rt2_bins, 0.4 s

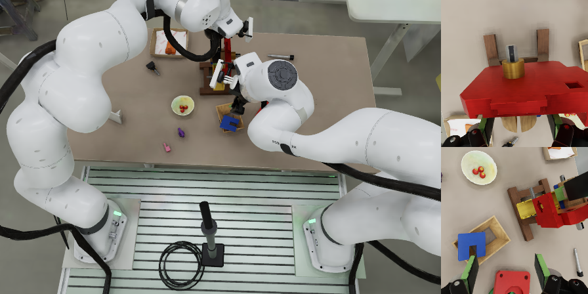R 358 -55 168, 38 27 -88, 91 -27 32, 77. L 528 17 151, 1 -1 -100, -100 -7 -1, 76. Camera -204 -17 1076, 38 0 -92, 4 -100 1

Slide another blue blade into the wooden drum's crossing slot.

0 119 125 104 135 173 130 31 131 147 155 128 127 130 37
